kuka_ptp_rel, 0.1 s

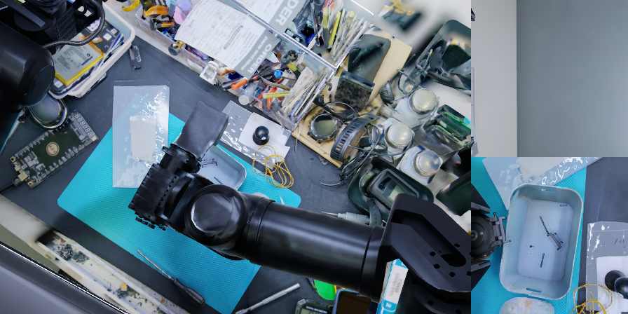R joints -62 -21 109 -110 -145 -8 -75, 242 26 74, 0 0 -100, 1 -100 0, 51. L joints 0 10 0 -117 10 43 -6, 558 228 230, 94 -15 -30, -15 -99 2, 107. Camera 214 -90 1010, 14 8 -99, 49 -87 0

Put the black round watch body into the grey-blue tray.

R: PTP_REL {A1 0.97, A2 0.22, A3 -2.15, A4 2.08, A5 -1.38, A6 -3.98, A7 -0.32}
R: GRIP(37.6)
